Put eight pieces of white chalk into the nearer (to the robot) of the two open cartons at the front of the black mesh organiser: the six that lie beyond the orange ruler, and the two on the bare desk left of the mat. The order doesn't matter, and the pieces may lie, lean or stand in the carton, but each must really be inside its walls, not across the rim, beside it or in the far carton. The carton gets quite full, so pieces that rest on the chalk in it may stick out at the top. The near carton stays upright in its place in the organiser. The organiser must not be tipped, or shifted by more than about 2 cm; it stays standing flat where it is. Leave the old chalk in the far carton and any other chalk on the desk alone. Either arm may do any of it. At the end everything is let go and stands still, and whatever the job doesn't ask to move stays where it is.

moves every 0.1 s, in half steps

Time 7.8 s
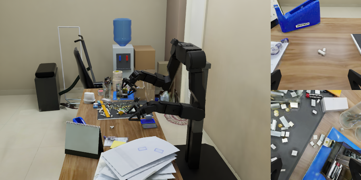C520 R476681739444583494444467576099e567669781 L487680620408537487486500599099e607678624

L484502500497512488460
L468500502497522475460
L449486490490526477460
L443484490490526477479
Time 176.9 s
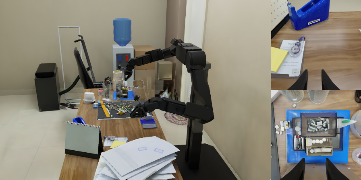C520 R476666773466594498493500600031e550610822 L492671602414550495494499600020e608659585

R506498499
R504498502
R502498504
R502498504
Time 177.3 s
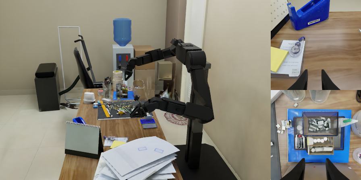C520 R476666773466594497493500600031e550610822 L492671602414550495494499600020e608659585

hold
hold
hold
hold
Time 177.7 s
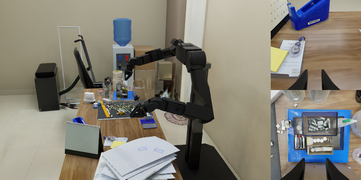C520 R476665773466594497493500600031e550609823 L492671602414550495494499600020e608659585

hold
hold
hold
hold
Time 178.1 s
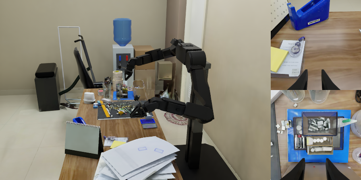C520 R476665773466594497493500600031e550609823 L492671602414550495494499600020e608659585

hold
hold
hold
hold
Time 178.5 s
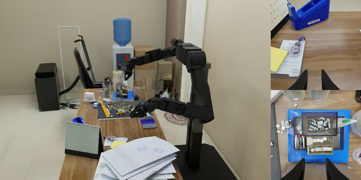C520 R476665773466594497493500600031e550609823 L492671602414550495494499600020e608659585

done
